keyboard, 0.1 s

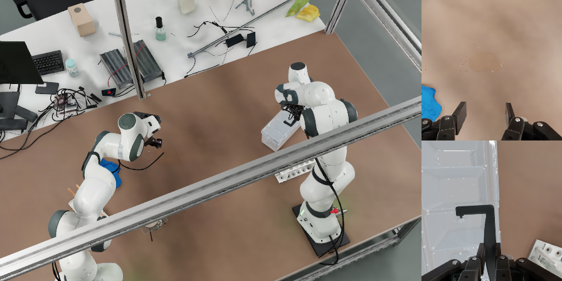R 438 2237 1445, 12 98 -16, 72 -20 -66, 17. L -261 2008 1151, 16 95 26, 96 -10 -25, 54. Camera 2366, 0 86 50, 100 0 0

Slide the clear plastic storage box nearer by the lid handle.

R> a10 s7 x17 L> d26 f8 w3 i1 e2 x1
